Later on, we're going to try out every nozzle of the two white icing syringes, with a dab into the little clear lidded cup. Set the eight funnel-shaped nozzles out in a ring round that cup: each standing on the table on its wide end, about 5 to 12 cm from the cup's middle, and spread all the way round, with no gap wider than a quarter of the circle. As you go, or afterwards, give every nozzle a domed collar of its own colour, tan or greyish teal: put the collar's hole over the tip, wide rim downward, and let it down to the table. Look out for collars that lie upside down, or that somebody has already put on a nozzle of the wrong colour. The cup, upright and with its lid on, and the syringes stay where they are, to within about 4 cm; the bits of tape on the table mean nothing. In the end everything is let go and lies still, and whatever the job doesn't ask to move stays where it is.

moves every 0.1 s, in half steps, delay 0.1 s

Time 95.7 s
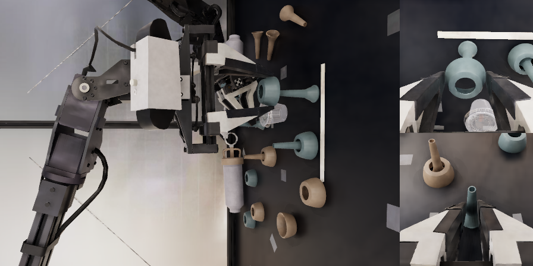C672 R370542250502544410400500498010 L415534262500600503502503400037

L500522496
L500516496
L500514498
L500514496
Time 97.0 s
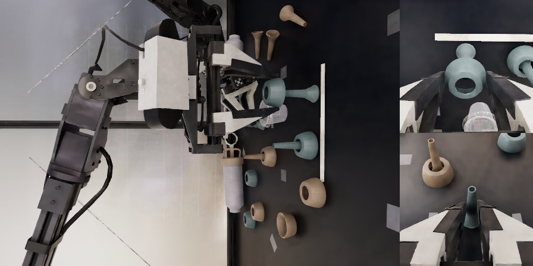C672 R370542250502544410400500498010 L415536261500600501502501400037

L500506498
L500508498
L498508498
L500508498
L500508498
L500508498
L500506498
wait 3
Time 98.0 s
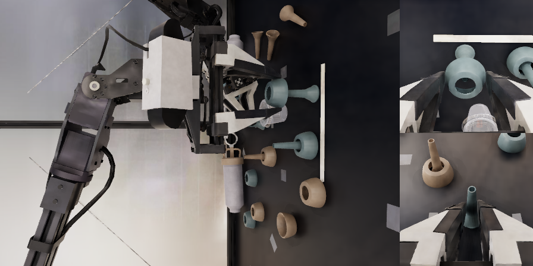C672 R370542250502544410400500498010 L415536261500600501502501400037

R500500500500500500524 L500516500
R500500500500500500524 L500530502
R500500500500500500518 L500524502
L500522502
L500522502
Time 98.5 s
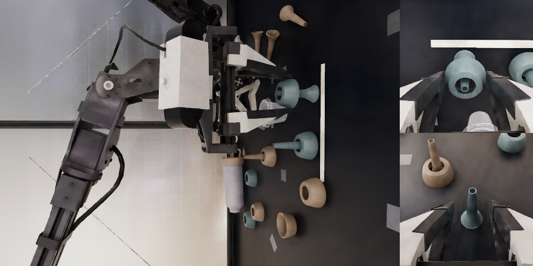C672 R370542250502544410400500498032 L415540261500600500502500400037

L500524500
L500516500
L500512502
L500514502
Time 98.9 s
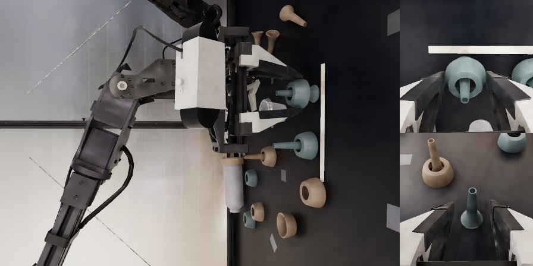C672 R370542250502544410400500498032 L415544261500600500502500400037

L500516500
L500516500
L500514502
L500510500
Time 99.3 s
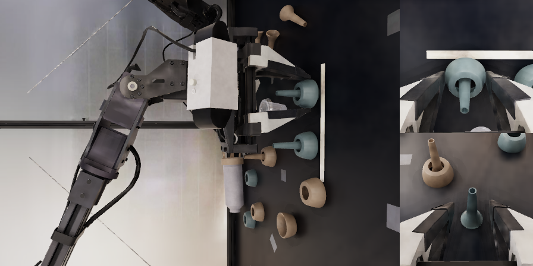C672 R370542250502544410400500498032 L415547261500600500502500400037

L500504500
hold
hold
hold
R498472494 L500498502500500502514
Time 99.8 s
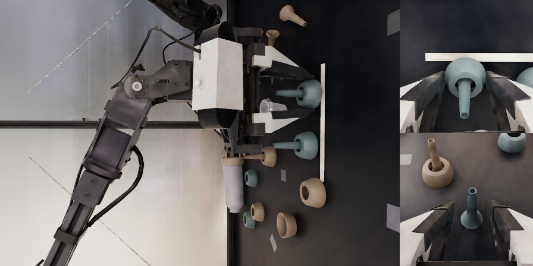C672 R370542250502544410400500498032 L415547261500600500502500400037

R493444490500502502500 L500500502500500502512
R488416503507510514500 L498472506500500500508
R489402517514518523500 L499444512
R498428528518518525500 L497416520504504504500
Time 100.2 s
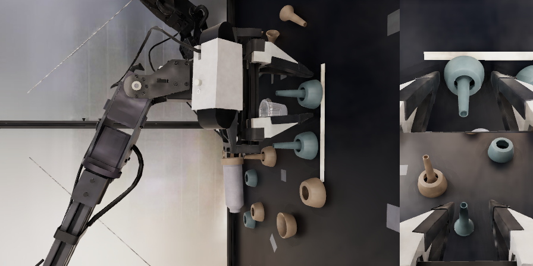C672 R368534251496547412400496502032 L415546261500600499502499400047

R504460532519518521500 L496402524507508508500
R502480534519516517500 L496398524509510509500
R500486538523516513500 L494394530511514515500
R501488542525518510500 L492392537513520521500
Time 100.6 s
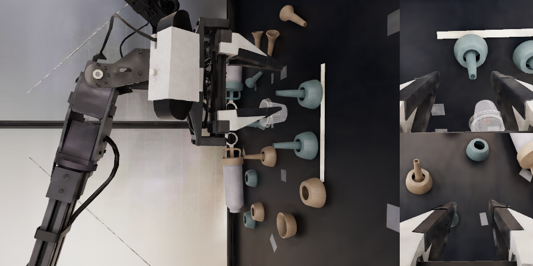C672 R367527255480555419402482512032 L414536263496600498498498400047

R503492540525516508500 L492402537513518519500
R505494544528516504500 L492414539516522523500
R505496550534520502500 L487422541516526527500
R501498552538520500500 L485440543516530531500
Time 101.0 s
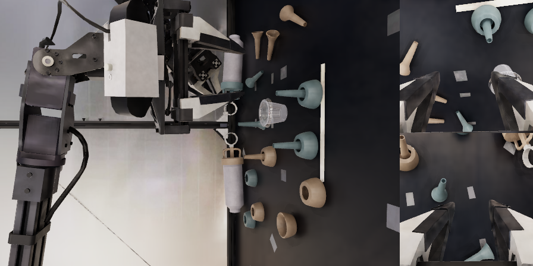C672 R366527264468569435405474519032 L412523270482598506483503401047

R501498546540522495500 L485456543516530531500
R499494540538522492500 L483480545516528531500
R498496538537520490500 L483492549516530531500
R496498534537518486500 L481514549514530533500
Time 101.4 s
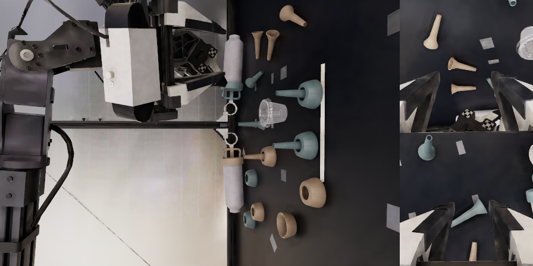C672 R365528272464582455407473525032 L409519276469594516467506406047

R498500534537518482500 L483530547512530533500
R498508532537518480500 L483548549512530533500
R496514534537518478500 L485558549512530531500
R495508522523512484500 L490540533507520522500
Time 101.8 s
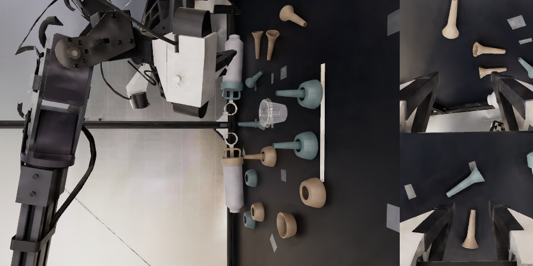C672 R365529278471594481407478529032 L406527285455584531448504415047

R493506520519512487500 L494542524505516516500
R493506518521510485500 L496552524505514516500
R493508520523510484500 L496564524507514516500
R495504516515508489500 L499540516505510510500
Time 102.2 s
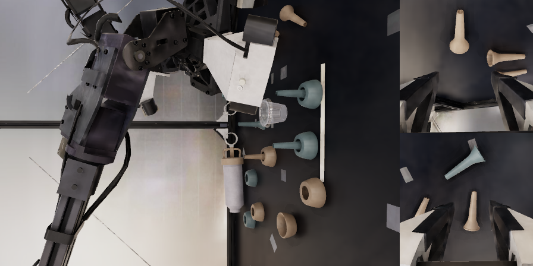C672 R365530281478597492407482532032 L404536288451579537441501419047

R495506518517510485500 L501514508502506506500
R495510522525512478500 L502496506
R494516528530514472500 L502494504
R494516530530514468500 L502494502
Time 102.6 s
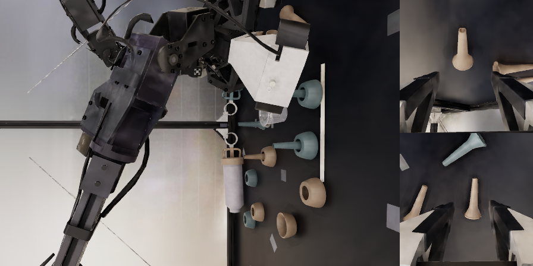C672 R365532284489599506407488536032 L404540289450578539439500421047

R495518522522510474500 L502492504
R495518514515508483500 L502492504
R497516508511504489500 L502494504
R499514508509502491500 L502492504
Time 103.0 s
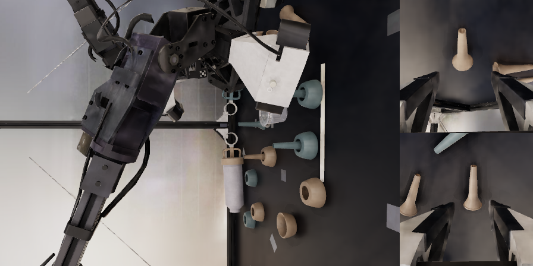C672 R364536288504598518409496540032 L404540289450578539439500421047

R499512508507502491500 L502492504
R497512510507504491500 L502492504
R497512508507504491500 L502492504
R496506506504502496500 L502492504
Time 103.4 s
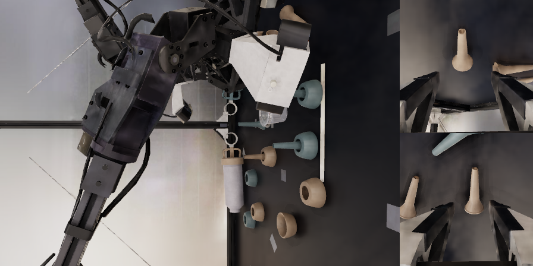C672 R365539289509597522409499542032 L404540289450578539439500421047

R496500504 L502492504
R496496502 L502494504
R496496502 L500494502
R498496504 L500494502
R498496504 L500494502
R498496504 L500494502
R498496504 L500494502
R498496504 L500494502
R496496502 L500494502
R496496502 L500494502
R498496502 L500496502
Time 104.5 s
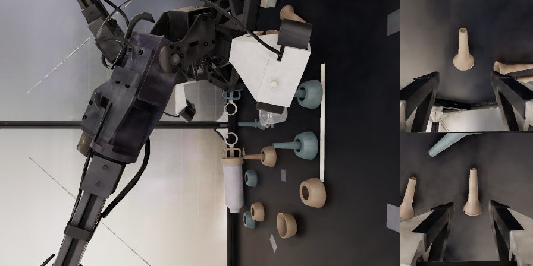C672 R364540289511597523409500542032 L404540289450577539438500421047

L500496502
L500496502
L500496502
L500494502
L500496502
L500496502
L500496502
L500496502
L502496502
L500496502
L500496502
L498496500
hold
R498512500 L498508500502500500485
R500522500 L498520500502498500485
R502528502 L500528498500500500491
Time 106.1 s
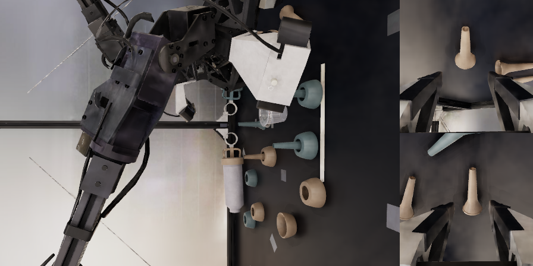C672 R364540289510597523409500542032 L404540290450577540439501421038

R504526506 L500528494
R507530510506500496500 L500528494
R507534512506500496500 L500530494
R507536510506500496500 L498530494
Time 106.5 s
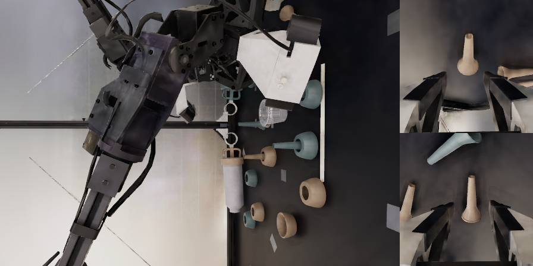C672 R363542288509597521409500542032 L404542290450576541439502421033

R509536511506500496500 L499532492
R509536511506500496500 L497532492
R509532511506500496500 L499528492
R509528511506500496500 L497522492
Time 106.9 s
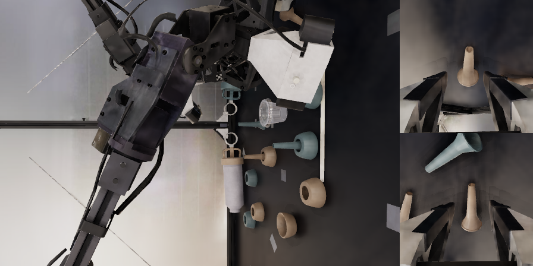C672 R363545288510597521409500542032 L404545290450576541439502421033

R509522511506500498500 L497516492
R509520511506500498500 L497514492
R509518511 L497514492
R509520511506500496500 L497514492
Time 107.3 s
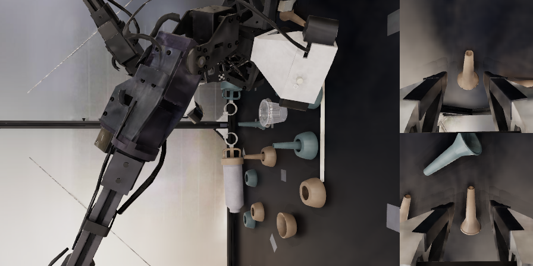C672 R363545288509597522409499542032 L404545290450576541438502421033

R509518509504502496500 L497512492
R509518509 L498512494
R509518511506502496500 L498508496
R509518511506500498500 L498504496
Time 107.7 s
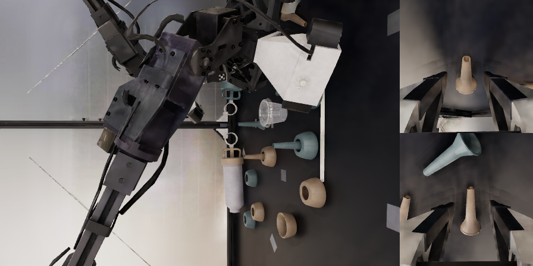C672 R363545288509597521409499542032 L404547290450577540438501421033

R509518511506500498500 L500504498
R509518509506500496500 L500502498
R509516509504502496500 L500502498
R511518509504502496500 L500504498
R509518511506500496500 L500502498
R509518511506500498500 L500504498
R509516509 L500502498
R509516509506500496500 L500502498
R509516509504502496500 L500502498
R509516509 L500502498
R509518509 L500502498
R509516509506500498500 L500502498
R509516509506500498500 L500502498
R509514509 L500502498
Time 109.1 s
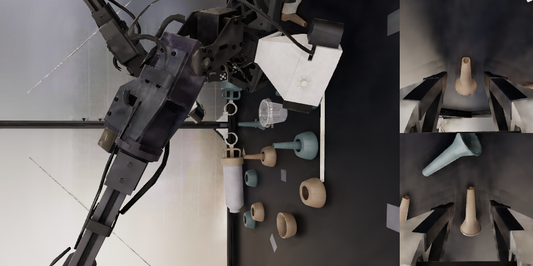C672 R363546288510597522409500542032 L404547290450577540438501421033

R507514510 L500502500
R507512508
R506512506
R509512507
R509516509 L500502500500500500467
R511522511 L500500500500500500467
R511520511 L500500498500500500481
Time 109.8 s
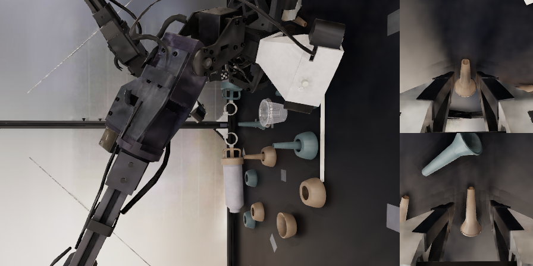C672 R364547289510597522409500542032 L404547290450577540438501421009

R509516509 L500500498500500500492
R509514507 L500500500500500500492
R507514508 L500500498500500500492
R507514508
R507512508
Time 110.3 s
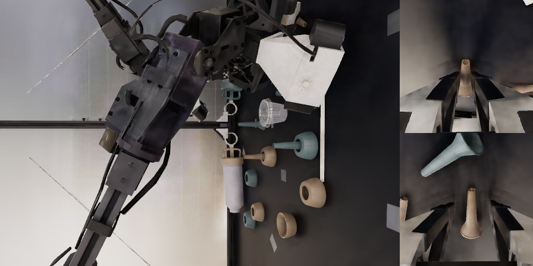C672 R364547289510597522409500542032 L404547290450577540438501421009

R507512508
R507512508
R506508506
R504508504
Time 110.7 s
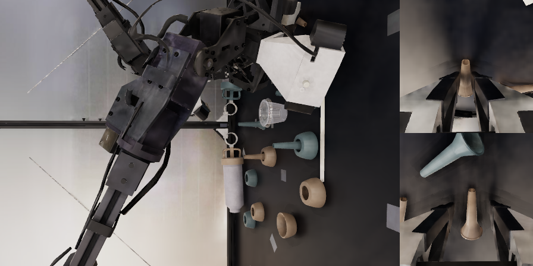C672 R364548290510597523409500542032 L404547290449576540438500421009

R504508504
R504508504
R504504506502502498469
R504502504502502498469
R506500502502502498482
R506500502502502498493
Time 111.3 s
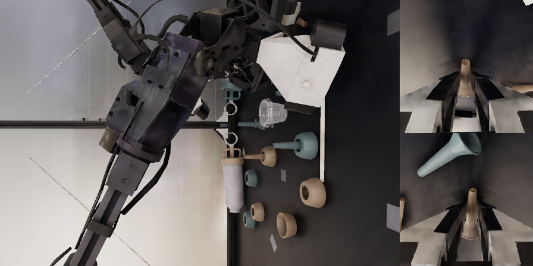C672 R364548290510597523409499542009 L404547290449576540438500421009

R504502500502500498493
R504502500500500500493
R504502500
hold
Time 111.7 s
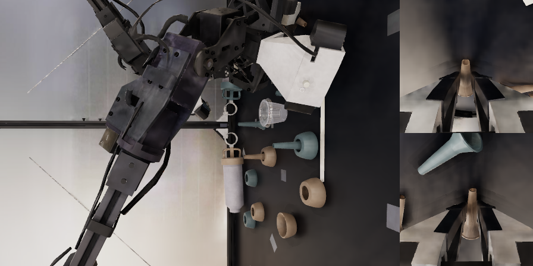C672 R364548290511597524409500542009 L404547290450576540438501421009

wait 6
L498472506
L499446512500498498492
L496430500511492487492
L495418492523486478492
L491424483530482472492
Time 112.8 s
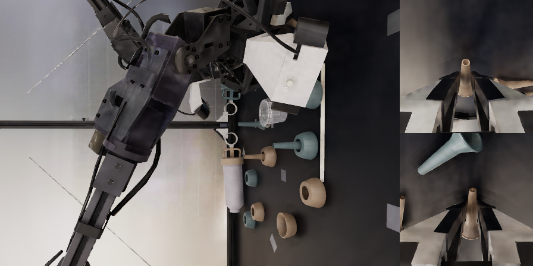C672 R364548290511597524409500542009 L405543288453579539441504419009

L488440477528480470492
R500474494498502500493 L490450475528480470492
R497448486 L494454472528480470492
R505440484480506503493 L494458472528480470492
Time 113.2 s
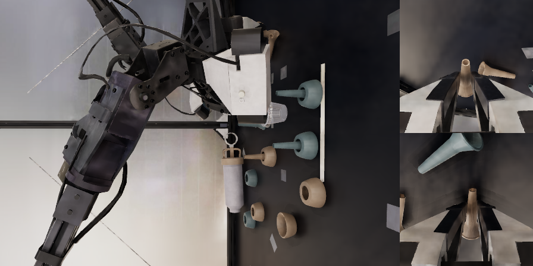C672 R364547291511596525409500542009 L404535283461580545455527415009

R511438477462510508493 L496460470528478470492
R517454481455514511493 L494462470526478470492
R519468485457516511493 L494464470526478470492
R519476487457518511493 L494466472526478468492
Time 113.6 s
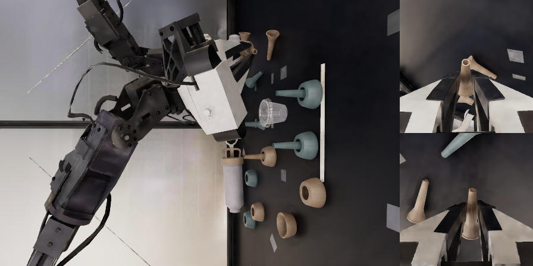C672 R367539288508599506412505547009 L404530277469580552475546415009

R523478486457518511493 L494470472524478468492
R523480488457520513493 L492472474524476468492
R523480488457520513493 L494474474522476469492
R525480488457520513493 L496476474522476469492
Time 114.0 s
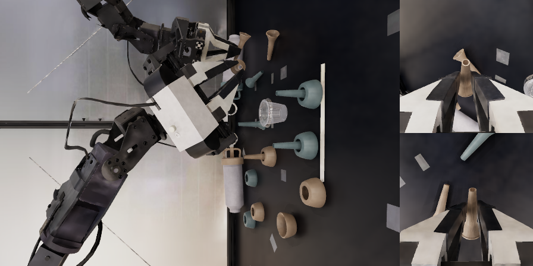C672 R371536286501598480416512553009 L403526271476578558498560420009

R529480488457520513493 L494478474522476469492
R535482488459518515493 L494480476522476469492
R537482486459518513493 L492484476522476469492
R537484486459518515493 L492486474522474469492
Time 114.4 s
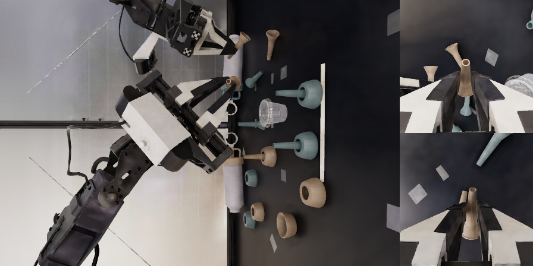C672 R375532285489590457422519559009 L402523266481575564523567429009

R537486486459520515493 L492488474520474467492
R539486483461518517493 L494490474520476469492
R541488481461518517493 L492490474520474467492
R543488481463516520493 L495494478522478469492
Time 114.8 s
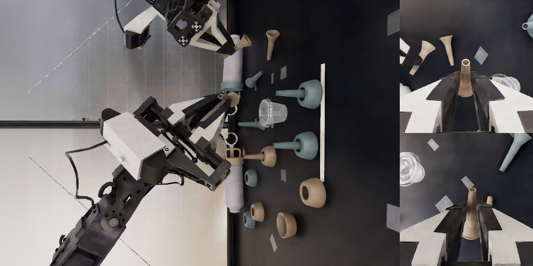C672 R382530282476575438427528562009 L401522260485570569547567442009

R545492483466516524493 L495494482526480470492
R545494485470516528493 L495496482526480472492
R545502487474514530493 L493496482526480472492
R543506487480512535493 L493500478524480470492
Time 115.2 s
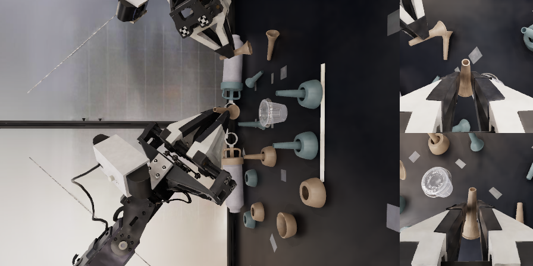C672 R390527279461555427428532562009 L401521256487563577566564459009

R543510489485510539493 L492502474520478471492
R539510489489510543493 L494504472516478469492
R538512492493510547493 L494508472516476467492
R533508488493510547493 L492508472516474467492
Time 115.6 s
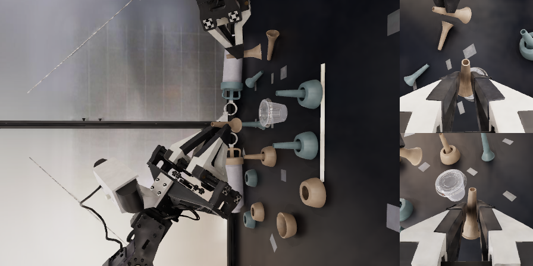C672 R397528277445538425427522564009 L400522251487557581582553477009

R533508488493508547493 L492512470514474467492
R529526488493508545493 L492516470512472467492
R525542490491510543493 L490516471512472467492
R518532495494506526493 L492520468510472467492
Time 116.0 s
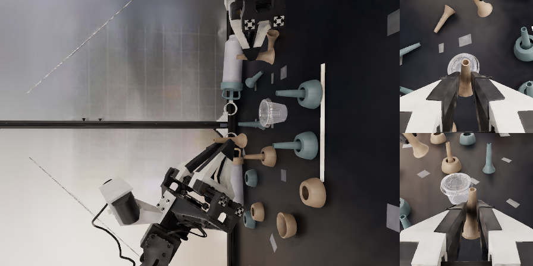C672 R402531275433519428427505568009 L399524245484553583593535496009

R510516499497502514493 L492522468510472467492
R504504500 L492526466510472467492
L492528468510474469492
L493520480505482480492
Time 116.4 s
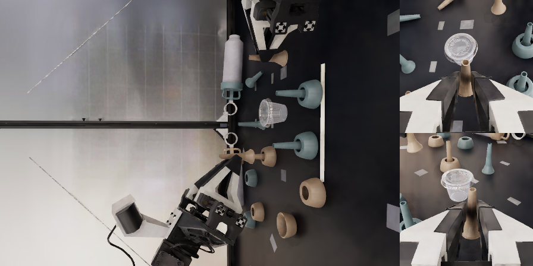C672 R404534274431512429428500570009 L398527238480552583598515515009

L493526488501488488492
L497530490501492492492
L497534492499494492492
L497534492500496494492
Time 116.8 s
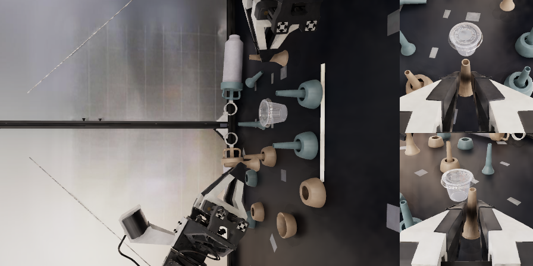C672 R404534274431511429428500570009 L397529236477551583597505524009

L500532494498496496492
L500530494498496496492
L500532494498496496492
L500532494498496494492
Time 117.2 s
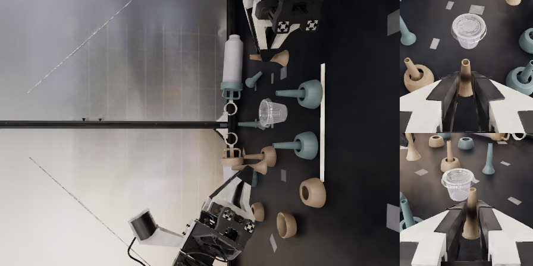C672 R404535274431511429428500570009 L397532234476551582596502527009

L502524498
L502518500
L502516500
L504516500
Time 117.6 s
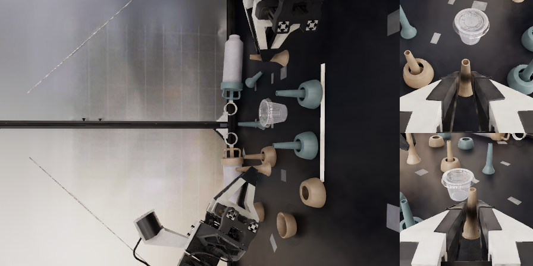C672 R404535274431511429428500570009 L396534234475551582596499529009

L502516500
L502516500
L502514500
L504514502
L504516500
L502514500
L502516500
L502516500
L504514500
L504514500
L502516500
L504514502
L502514500
L502514500
L502514502
L504514502
L502514500
L502514500
L502516500
L502516500
L504514500
R502514500 L502524500
R502526502 L502528502
R502530504 L502532500
R502526504 L504528500
R500522502 L504524500
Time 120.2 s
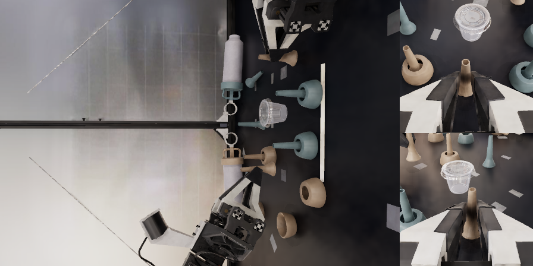C672 R404539274431511429428500570009 L396536234475551582595499530009

R500512500 L504528500
R500508500 L504530500
R498504500 L504532500
R496502500 L504532500
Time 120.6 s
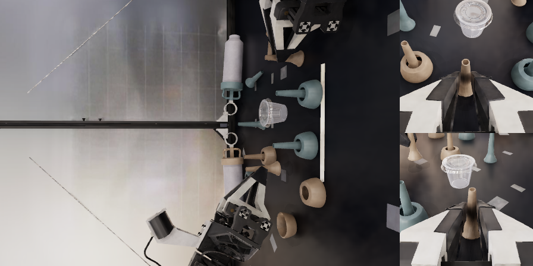C672 R405540274431511429428500570009 L396538234475551582595499530009

R496504500 L504526500
R496504502 L504520500
R496504502 L504518500
R494504504 L504516500
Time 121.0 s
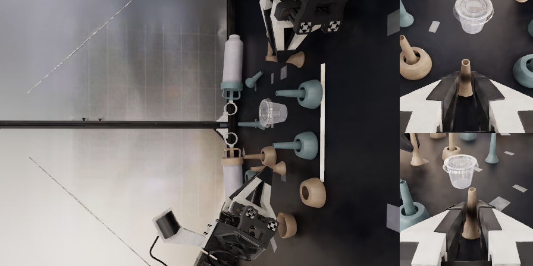C672 R405540274431511428428500569009 L396540234475552582595499530009

R494504504 L506516500
R494504504 L504514500
R494504504 L504514500
R494504504 L504514500
R496502502 L504514500
R496502502 L504514500
R496504504 L504514500
R496502502 L504514500
R496504504 L504514500
R496502502 L506514500
R496504504 L504514500
R496504504 L504510500
R496504504 L504510502
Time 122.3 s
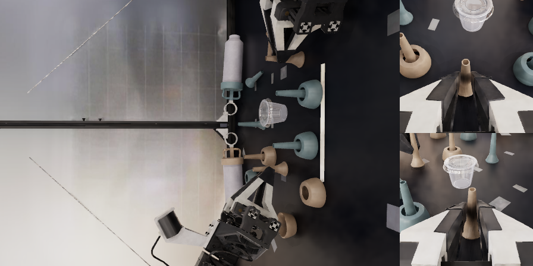C672 R405540274431511428428501569009 L396541234475552582596499530009

R496502502 L504510502
R496502502 L504508502
R496502502 L504506502
R496502502 L504506502
R496502502 L504506502
R496502502 L504506502
R496502502 L504508502
R496502502 L504506502
R496502502 L502502502
R496502502
R496502502
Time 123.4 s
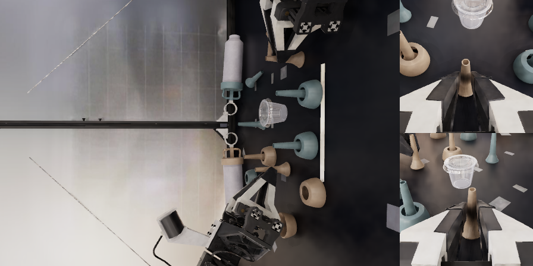C672 R405540274431511428428501569009 L397541234475552582596500529009

R498502502502502500525 L500502502500502502540
R498502502502502500525 L502502502500502502540
R498500502500500500519 L500502502500502500536
L500502500500502500516
